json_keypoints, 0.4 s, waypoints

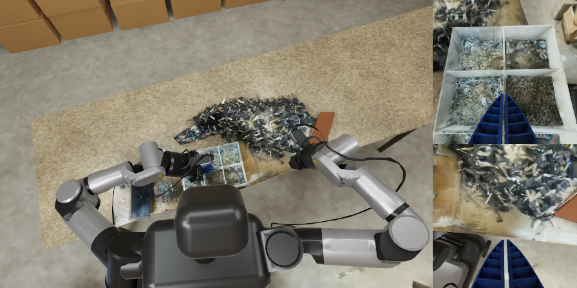R 309 -359 114, 31 12 -94, 38 -93 0, 4. L 315 -28 73, 7 -68 -73, -100 -10 0, 2. Camera -19 -43 1171, 37 -2 -93, -9 -100 -2
{"right": {"points": [271.8, -373.5, 226.9, 304.9, -347.8, 113.8, 313.8, -369.8, 113.9]}, "left": {"points": [306.5, 53.4, 161.0, 303.7, -29.1, 73.2, 325.9, -26.9, 73.2]}}

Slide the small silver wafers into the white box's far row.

{"right": {"points": [271.7, -373.5, 227.0, 305.0, -348.3, 113.9, 313.5, -369.4, 114.0]}, "left": {"points": [325.3, 70.8, 162.5, 329.4, -11.1, 74.4, 349.1, -7.8, 74.5]}}
